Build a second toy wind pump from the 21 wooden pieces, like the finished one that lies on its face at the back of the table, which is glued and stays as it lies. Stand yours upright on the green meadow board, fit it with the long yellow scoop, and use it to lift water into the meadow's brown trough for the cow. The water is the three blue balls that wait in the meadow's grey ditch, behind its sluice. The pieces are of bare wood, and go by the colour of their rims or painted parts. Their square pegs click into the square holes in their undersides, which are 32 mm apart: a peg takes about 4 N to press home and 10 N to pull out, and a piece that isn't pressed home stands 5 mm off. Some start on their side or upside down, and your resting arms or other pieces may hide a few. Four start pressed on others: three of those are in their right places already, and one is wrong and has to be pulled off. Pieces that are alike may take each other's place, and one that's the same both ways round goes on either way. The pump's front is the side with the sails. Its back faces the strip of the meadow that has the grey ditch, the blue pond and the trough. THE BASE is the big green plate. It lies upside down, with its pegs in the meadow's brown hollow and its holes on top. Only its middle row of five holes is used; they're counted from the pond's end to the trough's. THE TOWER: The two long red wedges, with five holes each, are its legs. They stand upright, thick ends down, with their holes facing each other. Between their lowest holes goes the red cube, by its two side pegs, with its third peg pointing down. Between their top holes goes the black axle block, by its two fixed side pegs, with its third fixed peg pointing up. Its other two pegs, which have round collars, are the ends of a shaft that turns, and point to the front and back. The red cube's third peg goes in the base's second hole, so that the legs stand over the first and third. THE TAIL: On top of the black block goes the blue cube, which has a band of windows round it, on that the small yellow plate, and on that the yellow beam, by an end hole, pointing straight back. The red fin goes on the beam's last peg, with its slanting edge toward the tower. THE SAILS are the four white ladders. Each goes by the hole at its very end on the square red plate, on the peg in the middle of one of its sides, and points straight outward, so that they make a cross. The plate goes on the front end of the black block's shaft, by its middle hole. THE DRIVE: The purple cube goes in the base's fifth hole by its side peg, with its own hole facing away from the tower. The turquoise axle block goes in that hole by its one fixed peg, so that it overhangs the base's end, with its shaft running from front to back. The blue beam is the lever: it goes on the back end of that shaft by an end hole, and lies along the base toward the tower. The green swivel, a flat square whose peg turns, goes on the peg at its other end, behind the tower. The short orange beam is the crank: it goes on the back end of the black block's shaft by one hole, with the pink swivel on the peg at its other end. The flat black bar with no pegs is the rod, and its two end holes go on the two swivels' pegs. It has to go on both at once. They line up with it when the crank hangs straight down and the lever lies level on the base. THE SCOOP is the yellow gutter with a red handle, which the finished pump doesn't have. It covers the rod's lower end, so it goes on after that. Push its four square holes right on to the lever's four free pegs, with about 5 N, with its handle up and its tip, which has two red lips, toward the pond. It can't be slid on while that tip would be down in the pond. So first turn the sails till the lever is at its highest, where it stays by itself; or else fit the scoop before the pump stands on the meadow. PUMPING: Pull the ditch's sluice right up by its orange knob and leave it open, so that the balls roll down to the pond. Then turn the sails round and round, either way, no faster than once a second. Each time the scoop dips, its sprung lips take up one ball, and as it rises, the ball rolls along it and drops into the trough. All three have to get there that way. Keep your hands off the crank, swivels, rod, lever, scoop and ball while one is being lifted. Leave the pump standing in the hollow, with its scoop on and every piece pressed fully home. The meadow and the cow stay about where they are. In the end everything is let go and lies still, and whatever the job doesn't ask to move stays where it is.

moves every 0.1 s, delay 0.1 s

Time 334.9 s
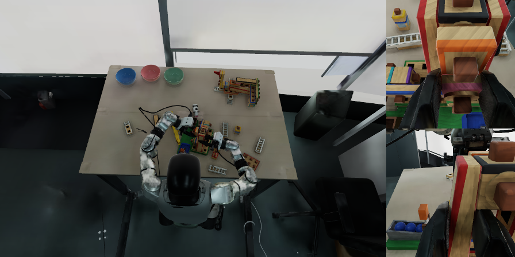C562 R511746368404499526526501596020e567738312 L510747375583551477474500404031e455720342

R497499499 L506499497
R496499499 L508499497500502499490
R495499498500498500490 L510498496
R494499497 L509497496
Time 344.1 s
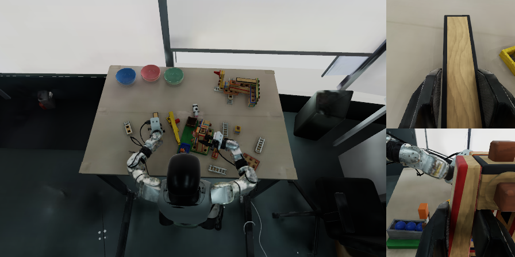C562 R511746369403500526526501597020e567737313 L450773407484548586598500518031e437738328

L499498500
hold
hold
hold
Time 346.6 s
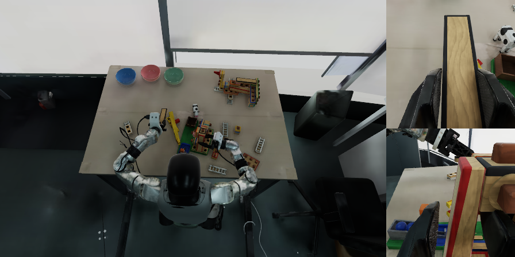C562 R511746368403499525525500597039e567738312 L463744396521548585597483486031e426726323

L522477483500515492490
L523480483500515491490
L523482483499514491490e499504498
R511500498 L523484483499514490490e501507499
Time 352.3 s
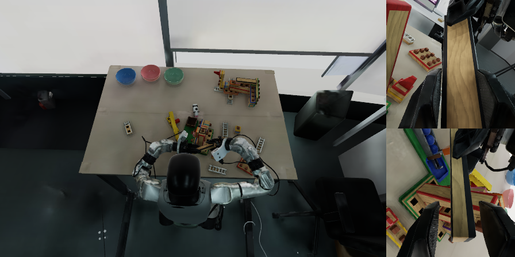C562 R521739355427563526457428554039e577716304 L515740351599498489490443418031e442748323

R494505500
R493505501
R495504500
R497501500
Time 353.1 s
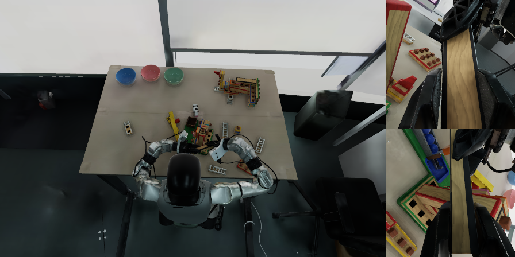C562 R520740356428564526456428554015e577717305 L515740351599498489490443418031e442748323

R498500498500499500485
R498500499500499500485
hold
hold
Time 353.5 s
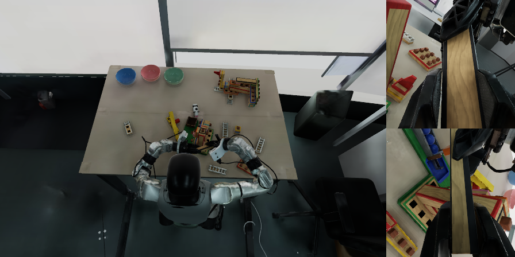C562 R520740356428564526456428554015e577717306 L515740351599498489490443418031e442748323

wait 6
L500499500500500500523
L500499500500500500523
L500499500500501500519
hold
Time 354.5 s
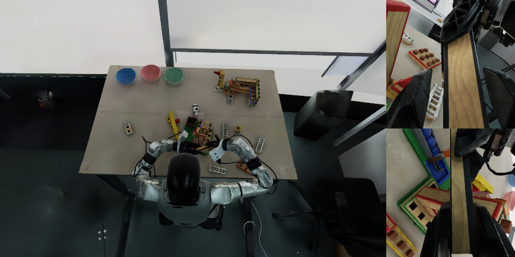C562 R519740356427564525456428554015e577718306 L515740351599497489490443418052e442748323

hold
L499502500
L499502500
L496502500
L492502500
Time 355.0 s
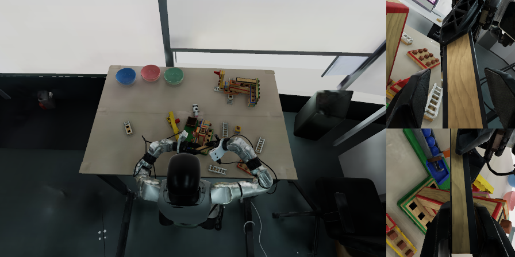C562 R519740356427564525456428554015e577718306 L515740351599497488489443419053e442748323

L490502501
L489501502
L488500502
L486500502
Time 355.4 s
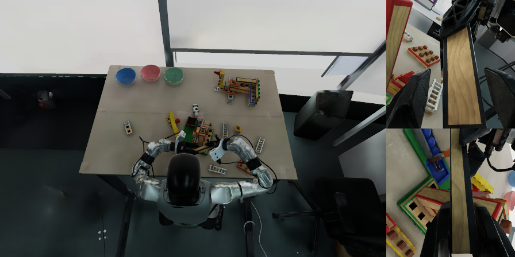C562 R519740356427564525456428554015e577718306 L511740351599498488489442419053e440747322

L485498502501498499500
L484495502
L484490501503498498500
L485484499505498497500
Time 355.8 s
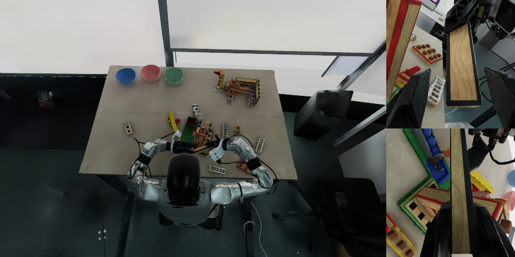C562 R519740356427564525456428554015e577718306 L506740352599498490491443418053e436746320

L487481498506498496500
L488479498507498495500
L490478498507497495500
L491478498507497495500
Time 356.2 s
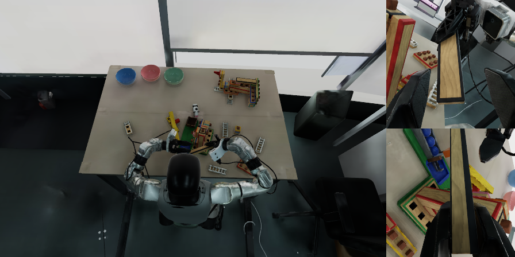C562 R519740356427564525456428554015e577718306 L501734351600494492491449414053e434745319

R499498499494501505490 L493478498507497495484
R498496499488502509490 L493479499506497496484
R494494497482502514490 L493481498506497496491
R492495496481502515490 L493483498506497496500
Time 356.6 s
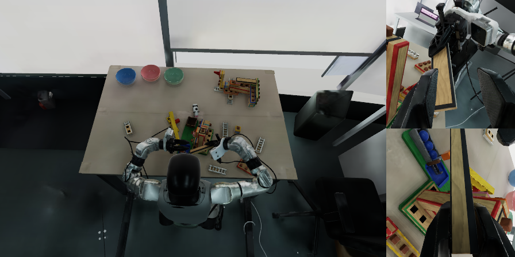C562 R519739355423560520462431562015e576719307 L499727351599490495491456411038e432744317

R491495495480501515490 L493486498506496496500
R491495495481501515490 L493488498507496496500
R491495495481501515490 L493490498507496496500
R491495494481501515490 L493491499507497496500
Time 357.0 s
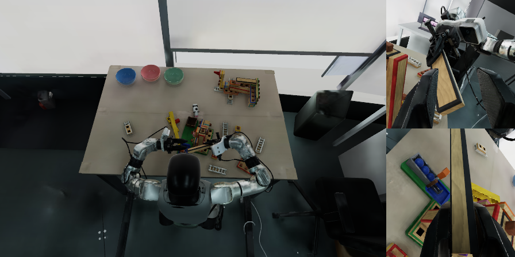C562 R516737355413548510476440576015e575722308 L497723350599485498492462408038e431745315

R492495494480501515490 L493495499507497496500
R492495494480501515490 L493498499507496497500
R492495495480501515490 L493500498507496497500
R491495495480501515490 L494501498508496497500
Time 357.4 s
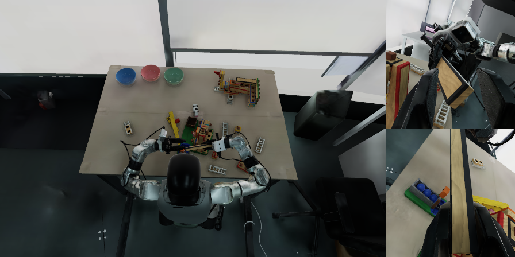C562 R513736353406533503487454588015e574725309 L495722350598480500494469405038e431746312

R491495495481501515490 L494504499508497496500
R492494495481501515490 L494505499507497496500
R492494495481501516490 L494506499507496497500
R492494496481501516490 L494507500506496497500
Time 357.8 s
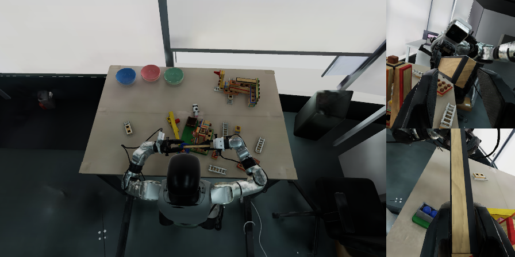C562 R511734352401516499495472596015e573728309 L493724349597475502496476403038e432749309

R492494496481501515490 L496507499507496497500
R492494496481501515490 L498507499507496497500
R492494495482500514490 L503505500505497498500
R492494495484500513490 L507502501504498499500
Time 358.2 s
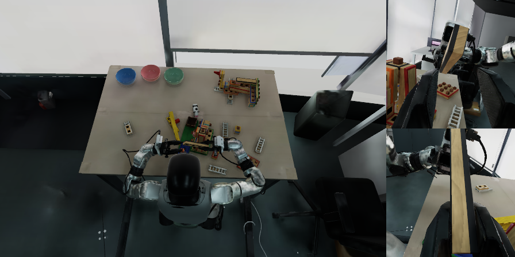C562 R509732351400498500500493600015e572731308 L492725349595470504499484401038e433752306

R493495495487500511490 L510501501
R495497496492499507490 L507501500
R496497496493499507490 L507500499
R495497496491499507490 L507499499
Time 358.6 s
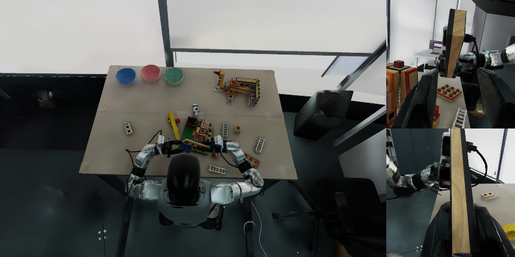C562 R507731351401488501501503600015e572733308 L494725349595470504500485401038e435753306

R495496496489500509490 L509499499
R495496496490499508490e496510496 L509500499
R496498496494499506490 L506501499
R498497498498499503490 L503501499
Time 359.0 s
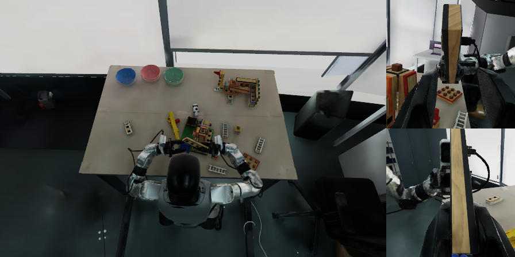C562 R506730351402480504501514599015e571735307 L497725349595470504500485401038e436753307

R499498498 L502501499
R498499498 L502501499
R498499497 L502501498
R498499497 L502501498
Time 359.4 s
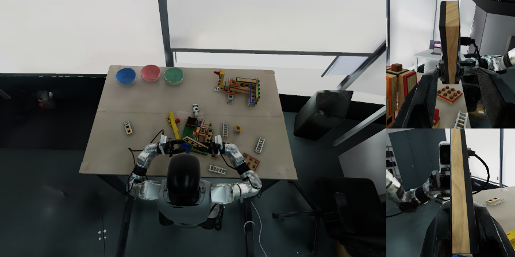C562 R506730351402480504501514599015e571736307 L497725349595470504500485401038e436753307

L501501499
hold
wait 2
L508499502500499499500
L515497504
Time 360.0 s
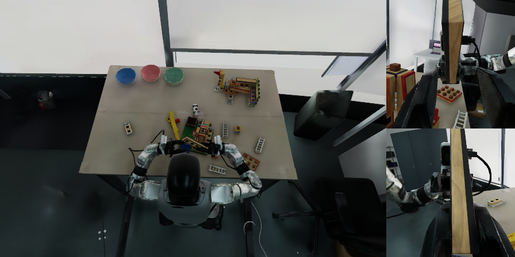C562 R506730350402479503500514599015e571736307 L498725349595470504500485401038e437753308

L518496504500499499500
L513498502
L510498501
L510497501
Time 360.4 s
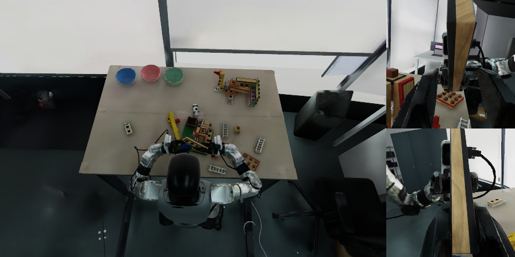C562 R506730350402479503500514599015e571736307 L503724350595469506501485401038e439754310

L510497501
L509498501
L506498501
L506498500
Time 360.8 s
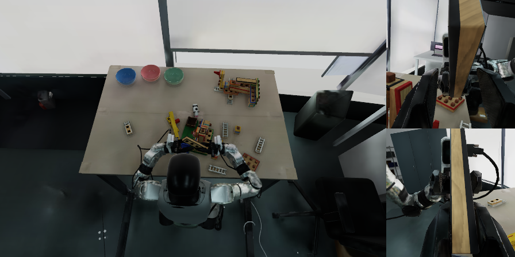C562 R506730350402479503500514599015e571736307 L506723350595469505501485401038e441754311

L507497500
L508497500
L505497500
L502499500
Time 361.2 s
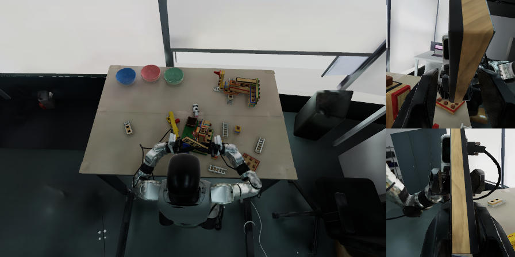C562 R506730350402479503500514599015e571736307 L508722351595469505501484401038e442755312

L501499500501499500462
L501499499501499500462
L501498499501500500477
L501499499500500500485
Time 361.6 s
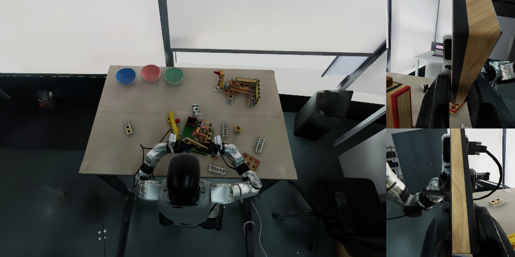C562 R506730350402479502499514599015e571736307 L508722351595469506501485401016e442755312

L501499500500500500485
L501499500500500500485
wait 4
R500500501499501500523
R500500501499501500523
R500500500500500500518
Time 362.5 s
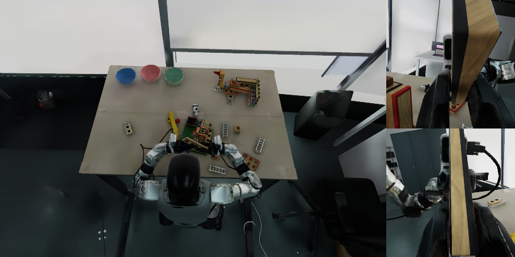C562 R505730350402479504501515599034e571736306 L508722351595469506502485401015e442755312

hold
hold
hold
hold
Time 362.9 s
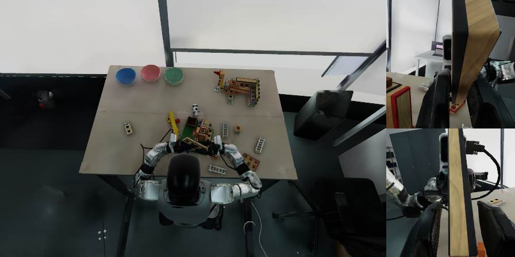C562 R506730350402479504501515599036e571736306 L508722351595469506502485401015e442755313

R505501500500500500510
R510501500500500500510
R515502501500500500506
R517502502
R518505504501501498500
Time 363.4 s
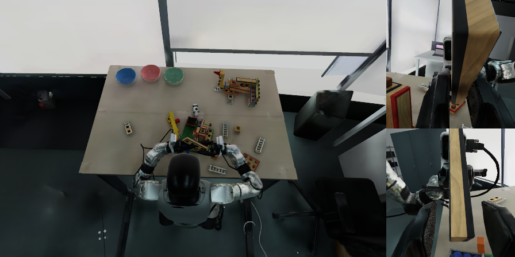C562 R509731350402479503500515599044e571736305 L508722351595469506502485401015e442755313

R520508505501502496500
R517510507501503494500 L497486505498495503490
R513511508501503492500 L495473511496490506490
R508508506501502493500 L495477509496492506490
